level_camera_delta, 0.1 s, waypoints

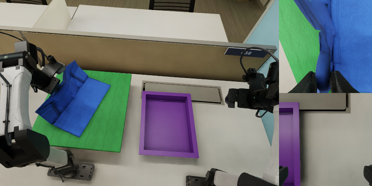R 401 543 328, 4 89 46, 100 0 -8, 81. L -347 597 410, 4 95 30, 91 10 -41, 12. Camera 858, 2 84 55, 100 -3 0

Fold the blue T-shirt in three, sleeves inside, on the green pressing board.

R500500500500500500501 L540513474500499505488
